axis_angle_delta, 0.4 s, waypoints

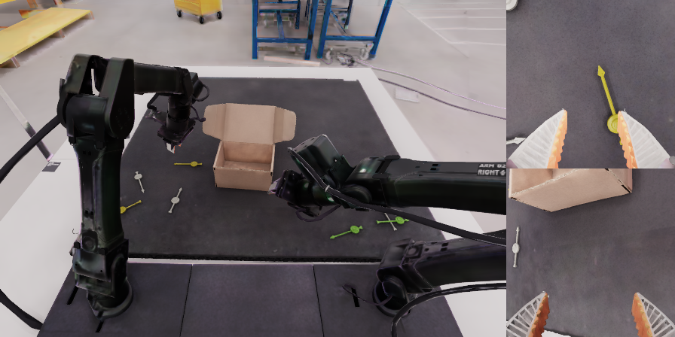R 197 -68 140, 52 44 -73, -7 -83 -55, 55. L 430 238 99, 17 27 -95, 92 -38 5, 32. Camera -220 2 629, 72 0 -69, 0 -100 0

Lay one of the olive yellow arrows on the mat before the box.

right position: -0.4 5.4 1.4; rotation: 0.79 0.39 0.48 13.1; gripper: 5.4
left position: 0.3 -1.8 -1.4; rotation: -0.60 0.39 0.70 19.2; gripper: 3.2
